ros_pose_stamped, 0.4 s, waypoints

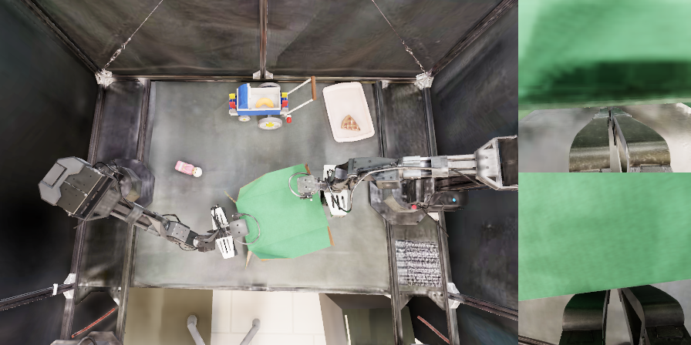R -42 -194 97, -27 14 -95, 96 5 -27, 0. L -121 56 16, 18 -60 -78, -96 -29 0, 0. Camera -144 -1 987, 21 1 -98, 2 -100 -1
right_pose: {position: {x: -0.0422, y: -0.1943, z: 0.0969}, orientation: {x: -0.688, y: -0.709, z: 0.043, w: 0.148}}
right_gripper: {position: 0.0000}
left_pose: {position: {x: -0.1211, y: 0.0564, z: 0.0158}, orientation: {x: 0.759, y: -0.560, z: 0.267, w: 0.199}}
left_gripper: {position: 0.0000}

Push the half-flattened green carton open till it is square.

right_pose: {position: {x: -0.0452, y: -0.2096, z: 0.1065}, orientation: {x: -0.686, y: -0.711, z: 0.045, w: 0.148}}
left_pose: {position: {x: -0.1175, y: 0.0595, z: 0.0232}, orientation: {x: 0.767, y: -0.563, z: 0.251, w: 0.180}}
